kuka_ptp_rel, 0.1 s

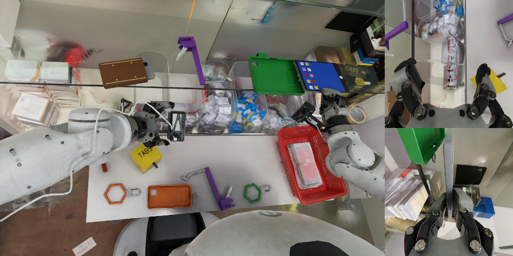R joints 11 -3 -39 -118 -105 25 41, 489 -414 286, 98 -11 -15, 15 1 99, 9. L joints -1 -21 20 -120 60 -15 -6, 386 114 238, 37 -71 -60, -86 -2 -51, 100. Camera 139 197 855, 34 -23 -91, -7 -97 22

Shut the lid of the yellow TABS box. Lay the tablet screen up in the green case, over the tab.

R: PTP_REL {A1 -0.43, A2 -1.73, A3 -0.18, A4 -0.91, A5 -0.61, A6 0.47, A7 2.94}
R: GRIP(0.0)
L: PTP_REL {A1 -1.28, A2 -0.64, A3 -0.80, A4 1.61, A5 -2.99, A6 -2.18, A7 -1.82}
L: GRIP(100.5)
